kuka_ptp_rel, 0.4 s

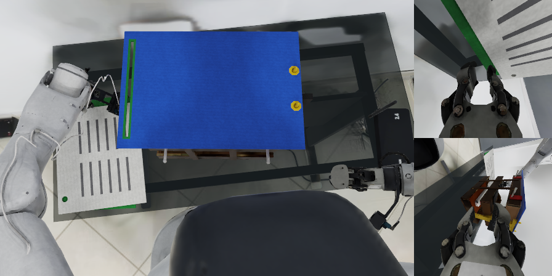R joints 97 -19 -144 -107 -112 41 -53, 213 -302 224, 12 91 -39, 18 37 91, 39. L joints 10 -59 16 -44 105 -48 12, 560 359 62, 20 7 -98, -88 46 -15, 21. Camera 185 28 1056, 20 -2 -98, -11 -99 0

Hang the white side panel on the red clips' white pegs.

R: GRIP(39.9)
L: PTP_REL {A1 -5.38, A2 -3.68, A3 15.16, A4 -1.29, A5 1.19, A6 -5.01, A7 0.81}
L: GRIP(21.7)
